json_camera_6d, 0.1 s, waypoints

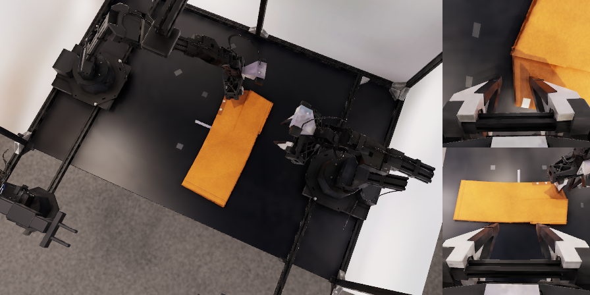R 174 -41 1075, -64 -10 76, 40 -89 23, 55. L 69 -218 1359, 25 29 92, -16 95 -26, 40. Camera 1281, 0 -25 -97
{"right": {"position": [0.174, -0.041, 1.075], "rotation": [-0.650, -0.453, -0.610, 0.403, -0.886, 0.229], "gripper": 0.055}, "left": {"position": [0.069, -0.218, 1.359], "rotation": [0.956, 0.080, -0.283, -0.156, 0.953, -0.260], "gripper": 0.040}}

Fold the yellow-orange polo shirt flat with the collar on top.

{"right": {"position": [0.173, -0.041, 1.075], "rotation": [-0.651, -0.454, -0.608, 0.403, -0.886, 0.229], "gripper": 0.056}, "left": {"position": [0.069, -0.218, 1.359], "rotation": [0.957, 0.084, -0.278, -0.160, 0.952, -0.260], "gripper": 0.034}}
